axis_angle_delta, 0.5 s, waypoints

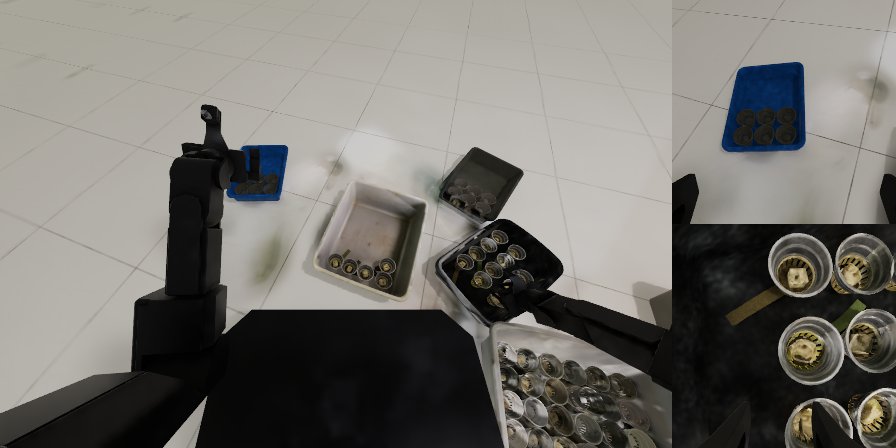R 380 -491 134, 51 10 -86, 42 -89 15, 33. L 609 270 475, 84 10 -53, 3 -99 -14, 99. Base. Camera 219 26 833, 50 0 -87, 0 -100 0

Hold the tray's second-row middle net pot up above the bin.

right position: 0.9 -0.2 -1.6; rotation: 0.33 -0.94 0.10 0.3; gripper: 3.4
left position: 0.0 0.0 0.0; gripper: 10.0
base: 0.0 0.0 0.0
